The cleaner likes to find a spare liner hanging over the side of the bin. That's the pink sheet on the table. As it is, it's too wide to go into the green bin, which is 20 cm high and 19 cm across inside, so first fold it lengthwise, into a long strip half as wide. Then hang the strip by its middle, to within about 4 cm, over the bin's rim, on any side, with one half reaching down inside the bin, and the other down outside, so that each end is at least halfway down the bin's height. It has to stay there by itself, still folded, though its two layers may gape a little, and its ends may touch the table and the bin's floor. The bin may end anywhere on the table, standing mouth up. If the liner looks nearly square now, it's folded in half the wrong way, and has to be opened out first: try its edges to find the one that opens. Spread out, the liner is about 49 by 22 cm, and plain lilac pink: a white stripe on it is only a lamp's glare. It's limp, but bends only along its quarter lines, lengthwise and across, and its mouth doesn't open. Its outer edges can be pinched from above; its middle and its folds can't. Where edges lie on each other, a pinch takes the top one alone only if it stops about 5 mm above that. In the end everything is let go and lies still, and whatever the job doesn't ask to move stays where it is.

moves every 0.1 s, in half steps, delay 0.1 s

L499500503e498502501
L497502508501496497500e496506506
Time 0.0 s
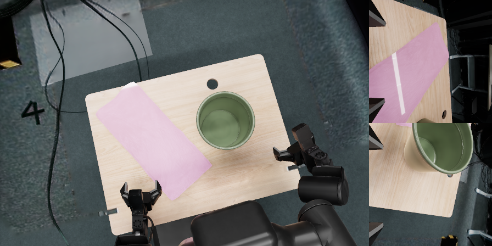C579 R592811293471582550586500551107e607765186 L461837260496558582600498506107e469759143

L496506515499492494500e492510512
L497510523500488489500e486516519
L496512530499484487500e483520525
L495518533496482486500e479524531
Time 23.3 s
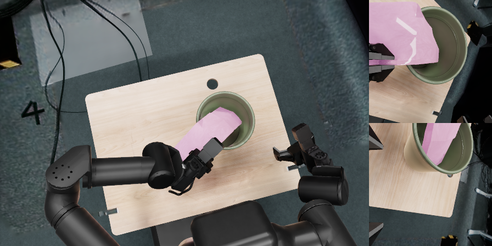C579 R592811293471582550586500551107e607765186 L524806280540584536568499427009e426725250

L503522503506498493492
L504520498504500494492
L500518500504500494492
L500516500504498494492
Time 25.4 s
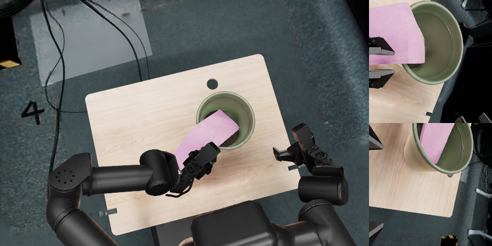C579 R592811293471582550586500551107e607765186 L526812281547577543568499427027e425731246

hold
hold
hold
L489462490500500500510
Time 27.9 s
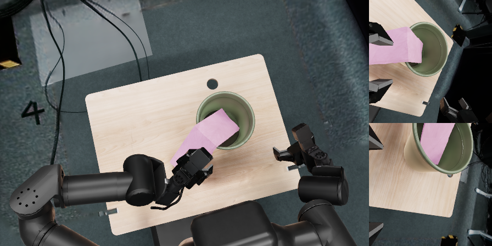C579 R592811293471582550586500551107e607765186 L517783274547577543568498427059e413716237

done
